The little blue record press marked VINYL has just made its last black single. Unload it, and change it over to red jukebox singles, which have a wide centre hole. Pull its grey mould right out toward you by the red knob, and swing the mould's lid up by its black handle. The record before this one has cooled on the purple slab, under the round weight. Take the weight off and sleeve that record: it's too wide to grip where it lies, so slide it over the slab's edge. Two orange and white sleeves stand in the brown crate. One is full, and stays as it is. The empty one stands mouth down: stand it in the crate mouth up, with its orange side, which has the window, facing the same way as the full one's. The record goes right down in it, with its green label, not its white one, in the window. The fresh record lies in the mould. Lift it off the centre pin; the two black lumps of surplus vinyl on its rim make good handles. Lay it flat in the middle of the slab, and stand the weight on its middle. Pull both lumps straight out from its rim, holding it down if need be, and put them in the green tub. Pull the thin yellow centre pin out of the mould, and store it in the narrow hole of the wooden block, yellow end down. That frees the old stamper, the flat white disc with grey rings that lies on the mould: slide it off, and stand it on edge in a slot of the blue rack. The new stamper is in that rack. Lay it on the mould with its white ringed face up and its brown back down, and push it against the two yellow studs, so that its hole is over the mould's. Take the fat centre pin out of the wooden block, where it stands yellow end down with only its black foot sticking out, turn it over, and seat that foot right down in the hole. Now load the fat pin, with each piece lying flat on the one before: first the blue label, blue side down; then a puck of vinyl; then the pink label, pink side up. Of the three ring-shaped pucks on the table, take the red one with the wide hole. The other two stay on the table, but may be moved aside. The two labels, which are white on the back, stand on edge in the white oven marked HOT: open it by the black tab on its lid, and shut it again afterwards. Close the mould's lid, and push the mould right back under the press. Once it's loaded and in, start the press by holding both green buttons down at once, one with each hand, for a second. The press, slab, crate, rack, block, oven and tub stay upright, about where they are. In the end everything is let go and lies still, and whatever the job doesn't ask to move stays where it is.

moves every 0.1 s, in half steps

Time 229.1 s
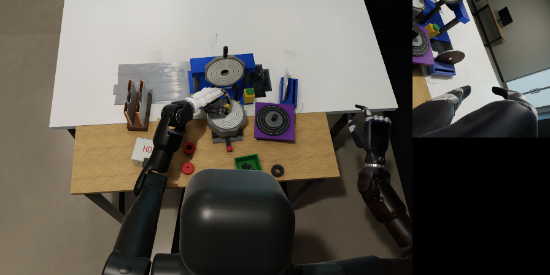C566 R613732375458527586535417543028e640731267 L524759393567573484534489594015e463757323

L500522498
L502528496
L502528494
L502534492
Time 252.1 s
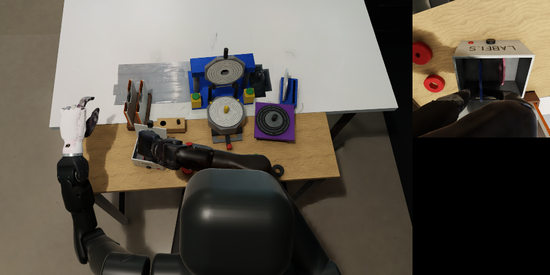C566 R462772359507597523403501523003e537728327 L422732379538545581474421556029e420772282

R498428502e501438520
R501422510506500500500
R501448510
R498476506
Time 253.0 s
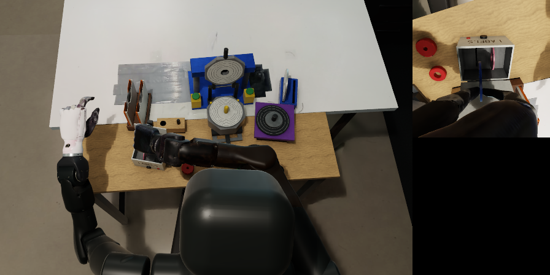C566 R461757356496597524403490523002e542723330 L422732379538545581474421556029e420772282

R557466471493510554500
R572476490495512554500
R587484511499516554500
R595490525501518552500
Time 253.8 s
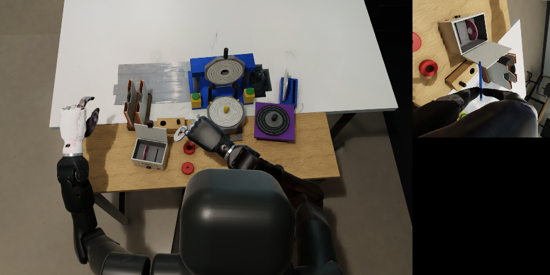C566 R490746364437568538441426532002e580756314 L422732379538545581474421556029e420772282

R616540564513522527500
R614544568513520521500
R610548568515520517500
R608546568515520517500e529526452
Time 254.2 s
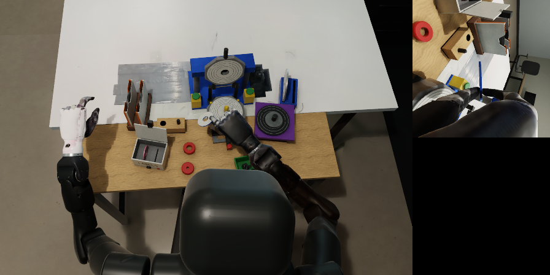C566 R510750378432549554459413527002e591762303 L422732379538545581474421556029e420772282

R602550569517518515500
R596552569519516513500
R559552553508510506500
R526544537
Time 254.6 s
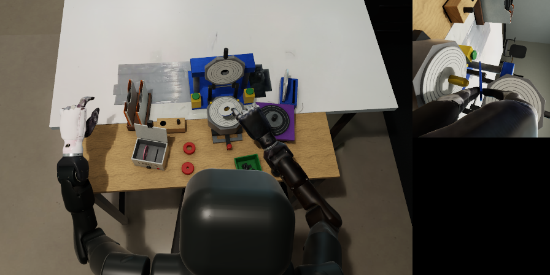C566 R525759390434539564468408523002e592764300 L422732379538545581474421556029e420772282

R503526520
R495516516
R492506508
R492502502
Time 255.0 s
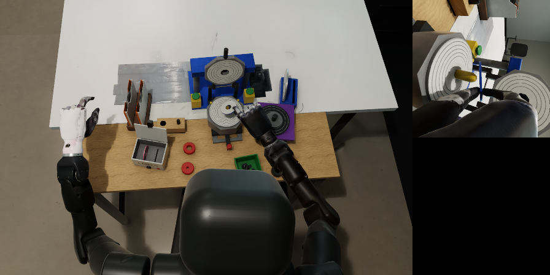C566 R527762393434539565469408523002e591764301 L422732379538545581474421556029e420772282

R492498496
R492498496
R492500498
R492500498
R494498498
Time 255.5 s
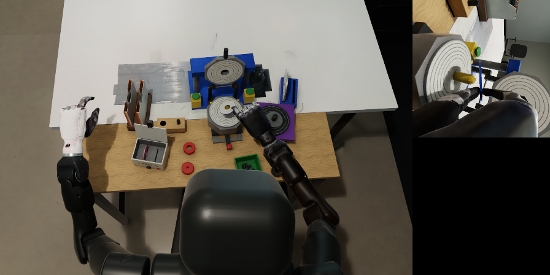C566 R526762393434538564468408523002e591764301 L422732379538545581474421556029e420772282

hold
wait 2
R500504500500500502500
R498508504502500504500
R498512506500502506500
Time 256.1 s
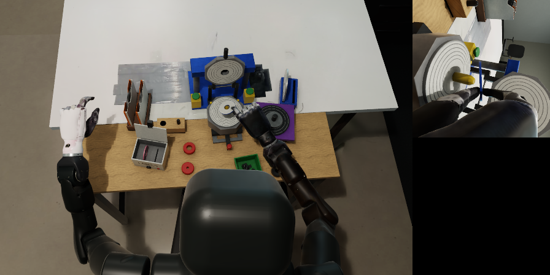C566 R525762393433536565470407521002e590764301 L422732379538545581474421556029e420772282

R498514506500502506500
R500510506
R502512508
R502508508
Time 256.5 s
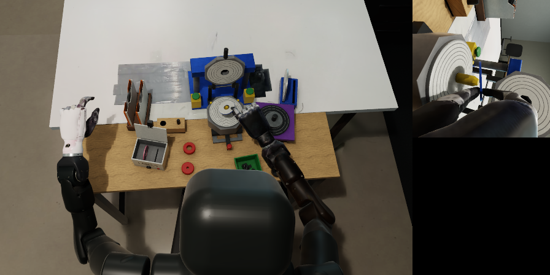C566 R525764394432534565472406521002e588764302 L422732379538545581474421556029e420772282

R501510510
R502514506
R500514502
R500512500
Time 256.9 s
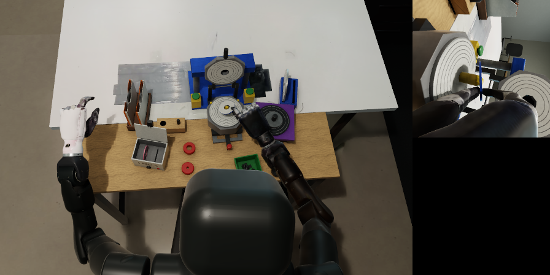C566 R525766395433534565472406521002e587764303 L422732379538545581474421556030e420772282

R498514502
R500516502
R500514500
R500508500
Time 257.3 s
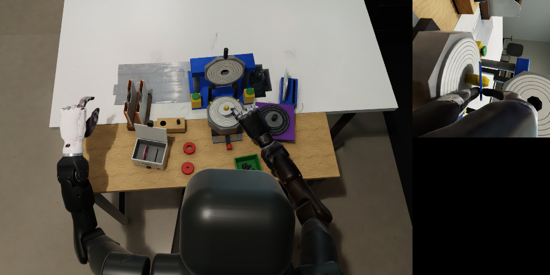C566 R525769395433534565472406521002e586764303 L422732379538545581474421556030e420772282

hold
hold
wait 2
R500502500500500500514
R500500500500500500513
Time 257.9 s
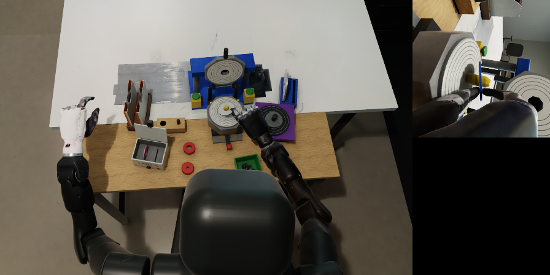C566 R525769395433534565472406521003e586764303 L422732379538545581474421556030e420772282

R500500500500500500506
hold
hold
hold
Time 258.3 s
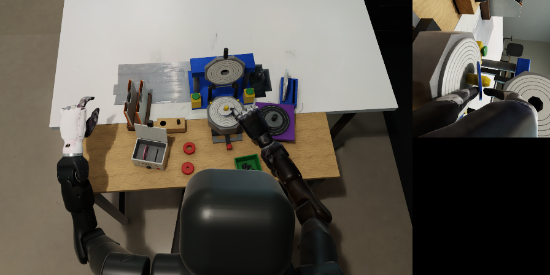C566 R525769395433534565472406521007e586764303 L422732379538545581474421556030e420772282

R509494489
R521490481
R531488476
R537492476
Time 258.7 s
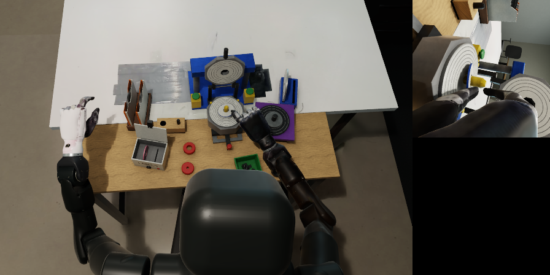C566 R526766391431534564472406519007e589765300 L422732379538545581474421556030e420772282

R507492476479502489500
R475490473463500478500
R454478468463496476500
R448478471465494474500
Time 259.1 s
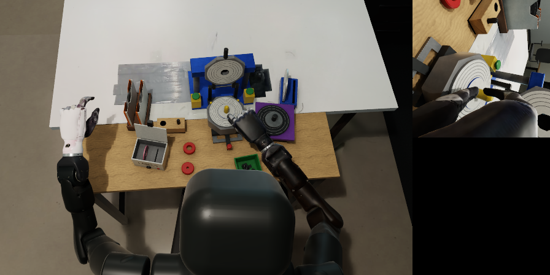C566 R523768386438557554460418540007e593764299 L422732379538545581474421556030e420772282

R446486473465494474500
R443488475465494476500
R439496475463494476500
R432502474463492476500
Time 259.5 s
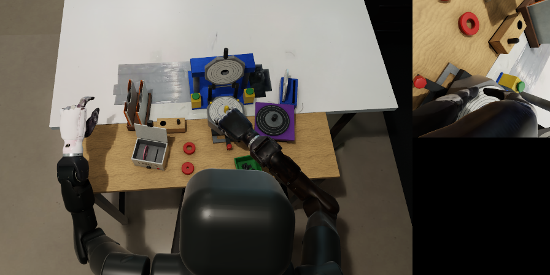C566 R513771378453584528443447562007e588758309 L422732379538545581474421556030e420772282

R429508476465492476500
R429516478463494476500
R429528476461494474500
R427536476461492474500
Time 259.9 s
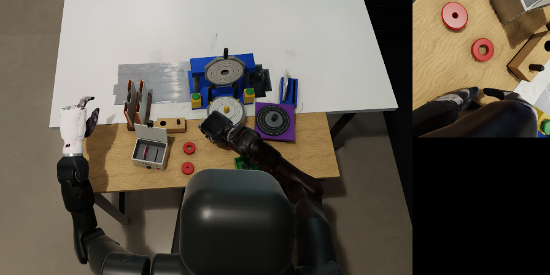C566 R503778372470595501433478571007e575751319 L422732379538545581474421556030e420772282

R425546476461494476500
R426554474461494474500
R447530481477494485500
R470500492494496496500
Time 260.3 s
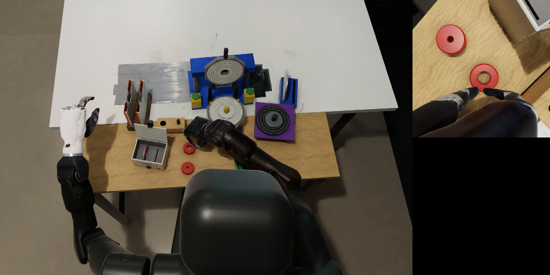C566 R494787368484597480430503571007e560745324 L422732379538545581474421556030e420772282

R488492497
hold
hold
hold
R502500500498500500540
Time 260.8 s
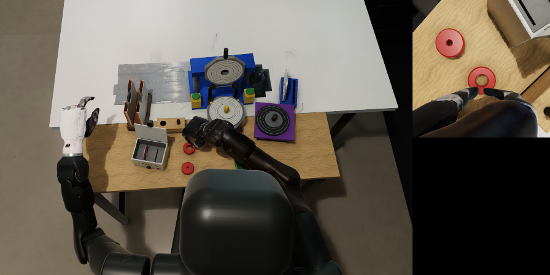C566 R492786368484597480429503571017e559744324 L422732379538545581474421556030e420772282

R500500500498500500540
R500498502500500500532
R500498500500500500519
R500500500500500500509
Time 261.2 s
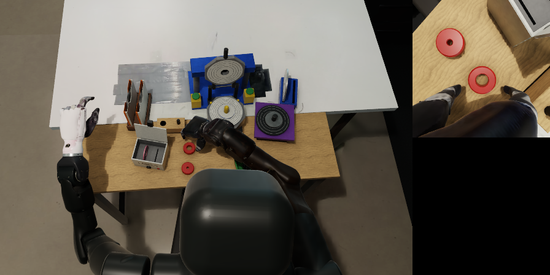C566 R492786368484597479429503571056e559744324 L422732379538545581474421556030e420772282

hold
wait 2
R498514498
R496528494
R495540490
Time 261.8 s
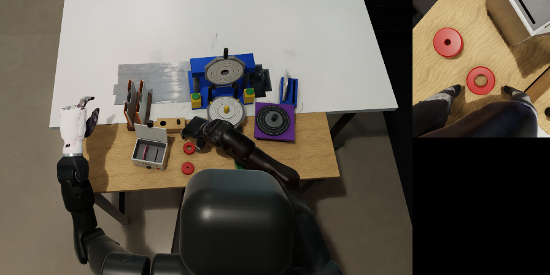C566 R492788368483596480430503571057e559745324 L422732379538545581474421556030e420772282

R495546486
R497530490
R498516494
R498506498
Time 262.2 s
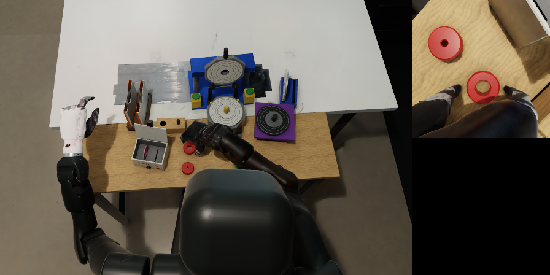C566 R492793367483596479430503571057e559747322 L422732379538545581474421556030e420772282

hold
hold
hold
R500502498500500500460
R500502498500500500460
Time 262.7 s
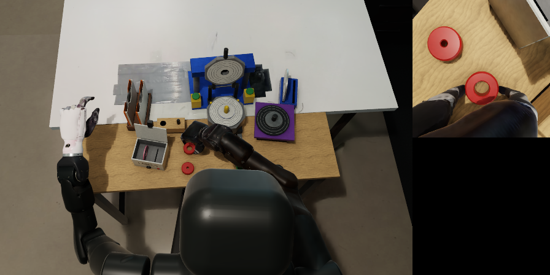C566 R491793367484596479430503571043e559747322 L422732379538545581474421556030e420772282

R500502500500500500463
R500502500500500500463
R500500500500500500463
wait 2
R500484500
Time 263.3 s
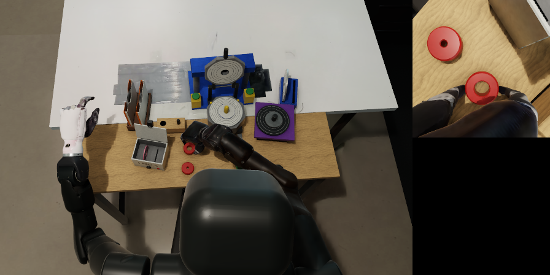C566 R491793367483596479430503571043e559747322 L422732379538545581474421556030e420772282

R500470500
R500454502
R500440506
R527420527
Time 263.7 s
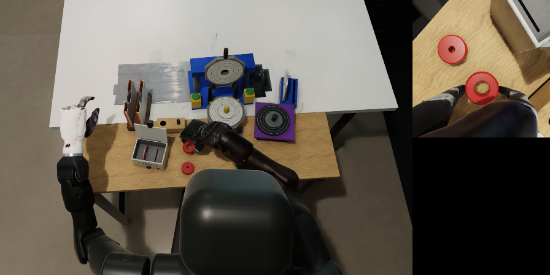C566 R491787366485596478429504570043e559745323 L422732379538545581474421556030e420772282

R556408543502504502490
R579404562504508500490
R586406563504510498490e562420537
R588412565504514498490e562416533
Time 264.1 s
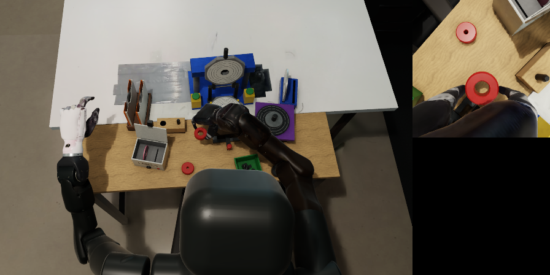C566 R501772372483596477430505572043e567736329 L422732379538545581474421556030e420772282

R596414575506520494490
R600424575504534498490
R598430569504544504490
R565468553502528502490e534464506
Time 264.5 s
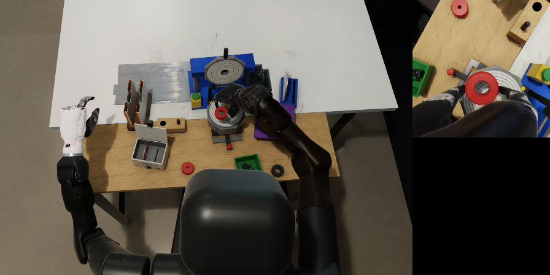C566 R518759385479596482446504584043e576725332 L422732379538545581474421556030e420772282

R532504538502510500490e512476505
R511514527
R503512518
R498504508
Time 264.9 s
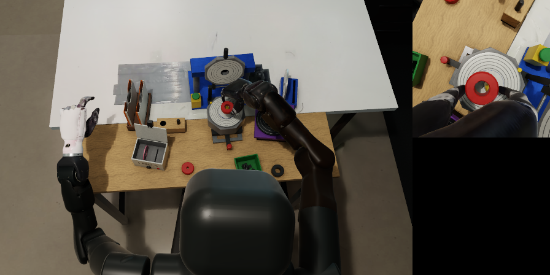C566 R524761391479597485451503587043e577722333 L422732379538545581474421556030e420772282

R496498502
R496496500
R496494500
R496494500
R496494500
R496496500
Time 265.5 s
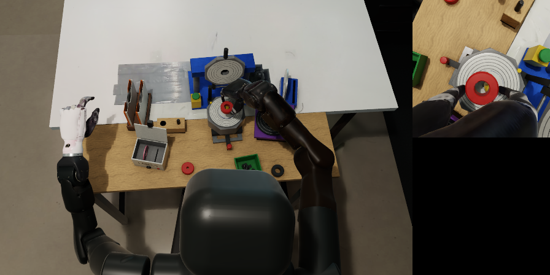C566 R523761391479597484451503587043e577722333 L422732379538545581474421556030e420772282

hold
hold
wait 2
R500502504
R502506506498500500490
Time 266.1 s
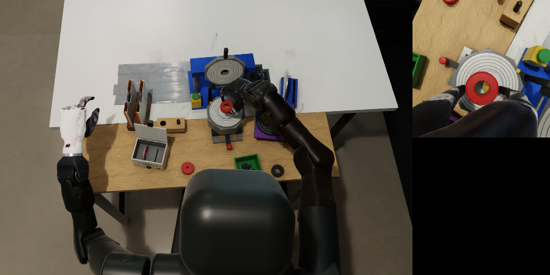C566 R523761392479596484451503587043e577722333 L422732379538545581474421556030e420772282

R502510508
R500510508496500502490
R500510508
R500510508
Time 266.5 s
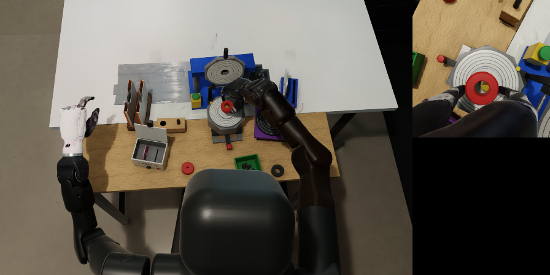C566 R524763393478596482451505587043e575722333 L422732379538545581474421556030e420772282

R500510508
R498510508e496490502
R498512504e500492502
R504512504
